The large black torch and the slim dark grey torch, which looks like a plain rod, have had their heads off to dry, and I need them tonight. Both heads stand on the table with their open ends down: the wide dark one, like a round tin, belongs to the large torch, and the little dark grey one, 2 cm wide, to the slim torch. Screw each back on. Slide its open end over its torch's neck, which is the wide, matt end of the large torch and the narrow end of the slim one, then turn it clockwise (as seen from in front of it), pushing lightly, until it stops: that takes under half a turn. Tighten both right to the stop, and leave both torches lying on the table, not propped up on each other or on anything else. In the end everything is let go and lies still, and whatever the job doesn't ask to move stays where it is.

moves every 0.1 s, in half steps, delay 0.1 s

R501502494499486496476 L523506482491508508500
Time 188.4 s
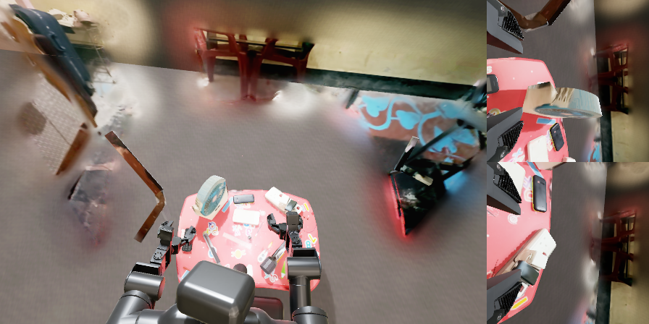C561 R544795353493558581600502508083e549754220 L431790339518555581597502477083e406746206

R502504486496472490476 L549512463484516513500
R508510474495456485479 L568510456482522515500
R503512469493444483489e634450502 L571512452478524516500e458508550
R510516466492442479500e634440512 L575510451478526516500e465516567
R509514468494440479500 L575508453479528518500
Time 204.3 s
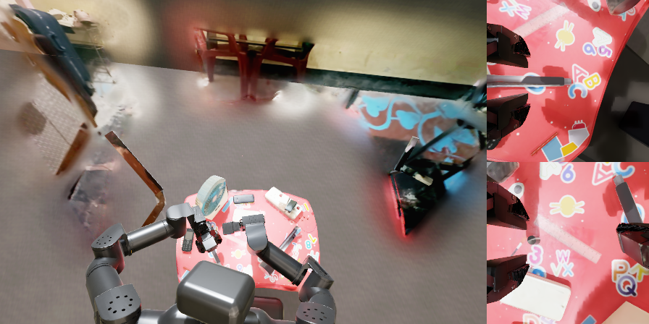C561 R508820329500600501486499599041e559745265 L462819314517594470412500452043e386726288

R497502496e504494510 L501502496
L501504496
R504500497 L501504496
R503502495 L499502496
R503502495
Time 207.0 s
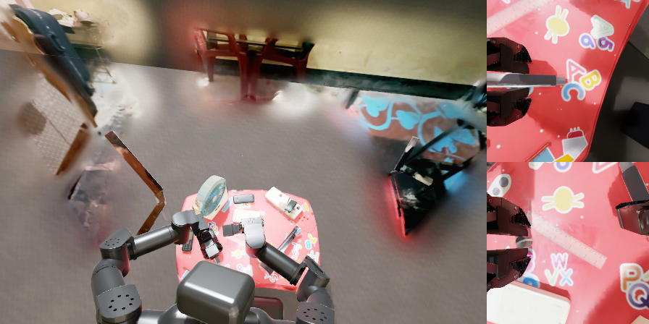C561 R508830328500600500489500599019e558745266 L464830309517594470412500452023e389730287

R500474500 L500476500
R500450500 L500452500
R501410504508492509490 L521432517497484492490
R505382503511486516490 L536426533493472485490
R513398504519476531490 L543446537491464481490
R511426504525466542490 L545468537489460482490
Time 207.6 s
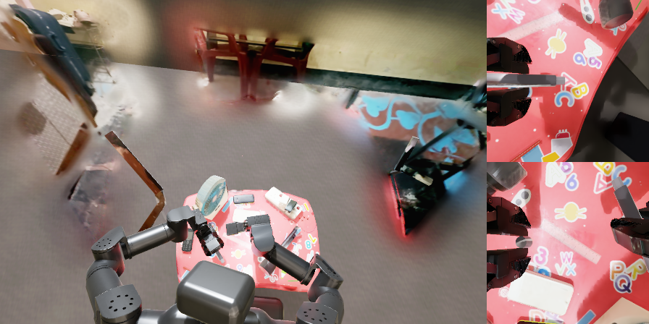C561 R510812328491600504482494598019e569740264 L468817311526591469420503441023e386728286

R528450497525466542490 L544478535487460482490
R525456502528466544490 L547480537487460480490
R530462499527466542490 L547480537487460480490
R533464501527466542490 L547482537487458480490
R536468500525468540490 L547482537488460480490
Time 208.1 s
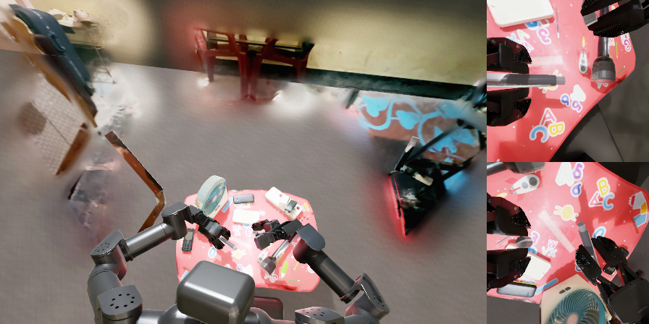C561 R513799328448584517461459582019e592729248 L480812320553581473448506415023e386731283

R538470500523468541490 L544482535488462480490
R533476501523468539490 L540482532489464482490
R527478506522472537490 L535484529489468486490e512524478
R499498508516480526490 L530486521492476487490e513522480
R475516510511486516490 L529484517494480487490
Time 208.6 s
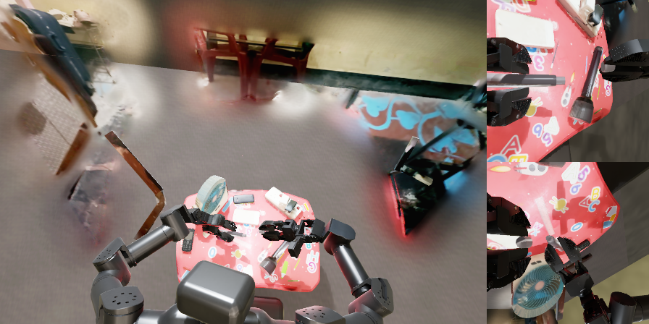C561 R519791328418555513461428558019e594727251 L490809328571569486478502402023e388736279

R464516506504492510490 L521488515494484491490
R475514506 L516490513497488492490
R486508502 L510490509499494496490
R494504499 L503494504
L503492504
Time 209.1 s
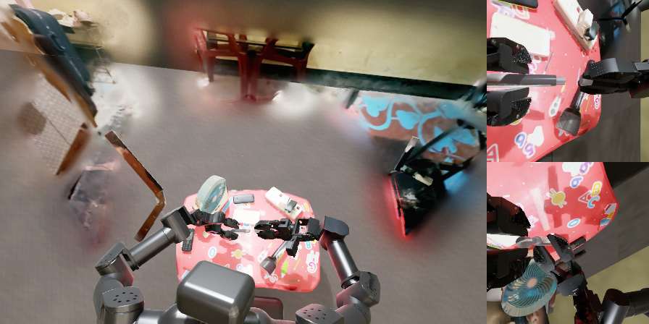C561 R514794329414550511462425554019e587731257 L493808330576565491488500401023e390738276

L503494504
R496500499 L503494504
R496500499 L503494504
L503494504
L502496502
hold
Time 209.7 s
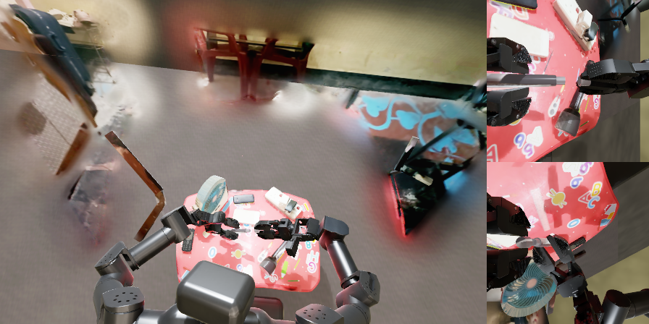C561 R513794329414550510462425554019e586732257 L494807331576565491489500401023e390738277

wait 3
R492506501501500504490
R487514504501500508490
R479518506501502506490
R477516506
R472514505498502500490
R470514505
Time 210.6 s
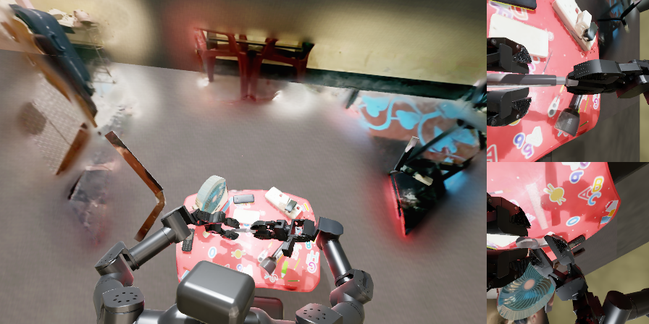C561 R508797330412547511465423554019e583734259 L494807331576565492489500401023e390738277

R474516502490504502490
R480514501482508503490
R490510500464520504490
R493506497448528505490 L504498497
R498506490426538508490 L507498493
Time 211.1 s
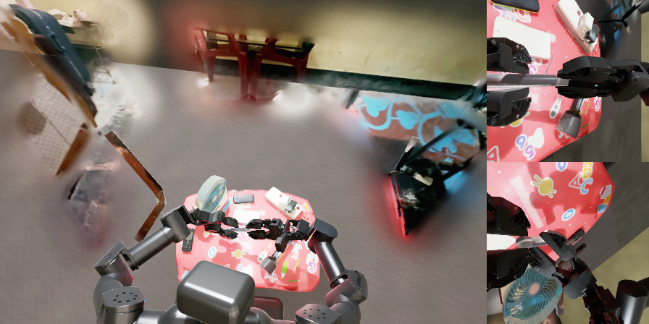C561 R504800331412547511475435572019e581736257 L493807332575565492490501401023e389738277

R498506490409548511490 L507498493
R498506488402550510490 L505498493
R498498488403550512490 L505498493
R498494490415544510490 L503498495
R497490494427538510490
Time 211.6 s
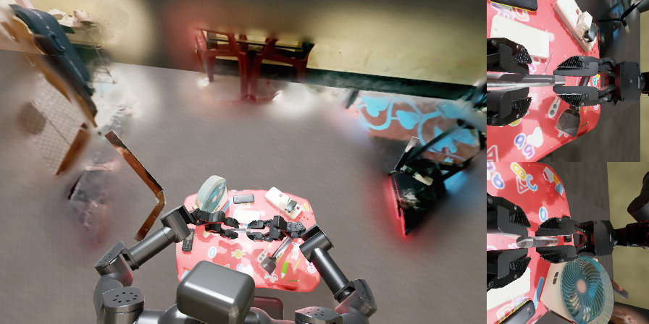C561 R504801330413548511519512598019e586736248 L493807331576565492489500401022e390738277

R500500500500500500490
R500500500500500500490 L498504502
R499502494478512504490 L498504498
R498498498492504501490 L498504500
R496496503 L496504503
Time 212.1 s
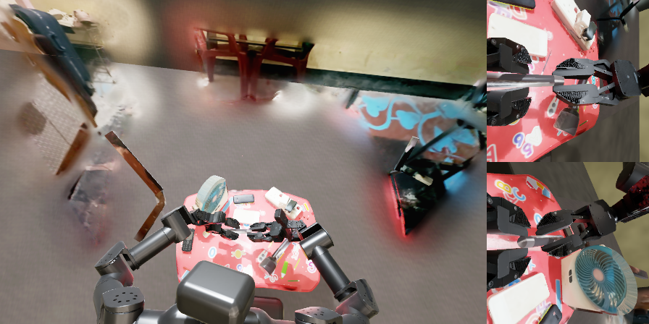C561 R505802329413549511529532590019e587735248 L494807330576564491488500401023e390738277

R496496501 L496502503
R496496501 L496502503
R496496501 L496502503
R496496501490506502490 L496502503
R496496501478512504490 L498502502
R498496500478512504490
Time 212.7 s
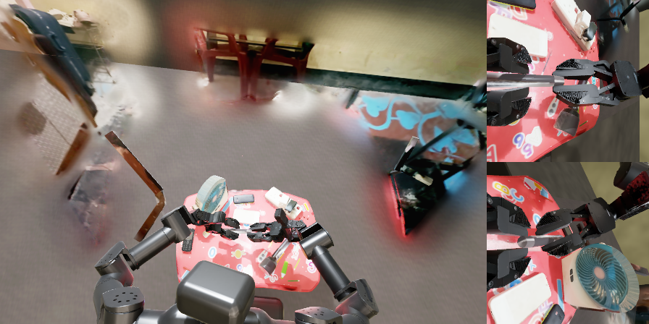C561 R505802329413549511532537587019e586735248 L494807331576564491488500401023e390738277

R498496502480512503490
R499496504488508502490
R499496504
R499496504
R499496504
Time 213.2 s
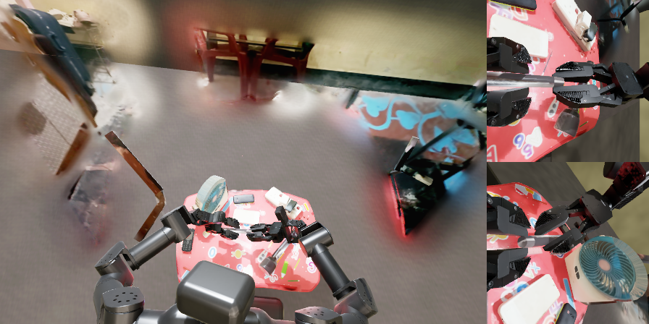C561 R505803329413549511537548580019e586736249 L494807331576565492489500401023e390738277

R500500500
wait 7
R500500500500500500519
R502500500500500500519
R500498500511494502515
R502500502523488504507
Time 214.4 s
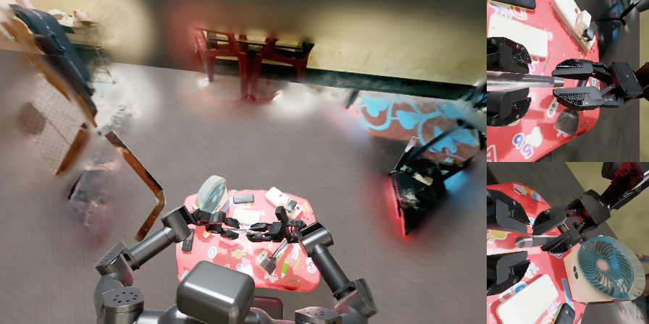C561 R504802329413547511536546581032e585736249 L494807331576565491489500401023e390738277

R502506500538482508500 L496500501
R502508498546478510500
R503510495540482508500
R504510499534486507500
R504508499525488504500
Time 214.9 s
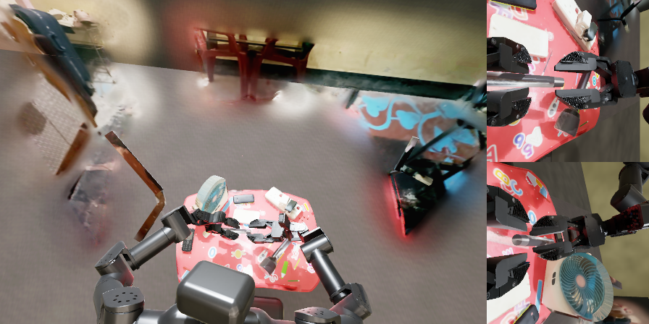C561 R504800330407534512517512598036e582739247 L494807331576565491489500401023e390738277

R504508501517492503500
R504506501508496501500
R504508499
R504506499
R504506499
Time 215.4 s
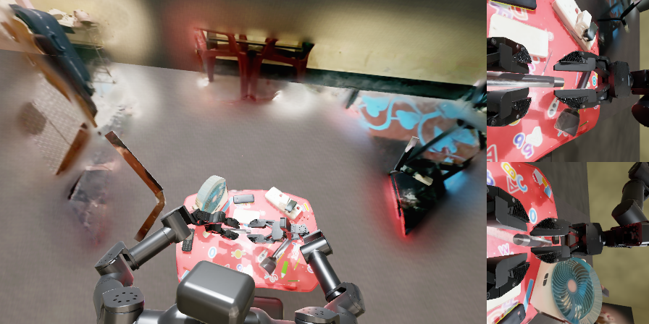C561 R504801330406532511513505599036e579741249 L494807331576565491489500401023e390738277

R504504499
hold
hold
R501502496502504502496
R499502494507506505500
R499504492507506505495
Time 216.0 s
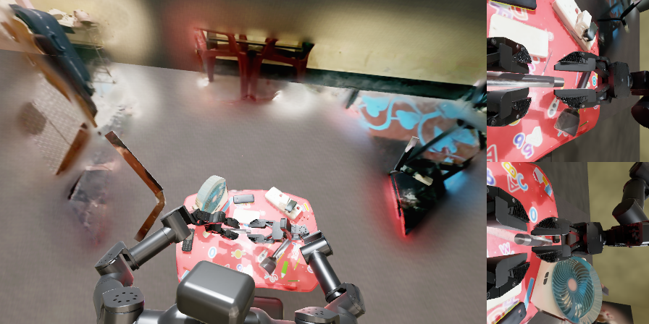C561 R504801330406531513515503599035e579742248 L494807331576565492489500401023e390738277

R499504496505504503500
R500502498500502502468
R500500500500502502469
R498500500500500502479
R498500500500500502483
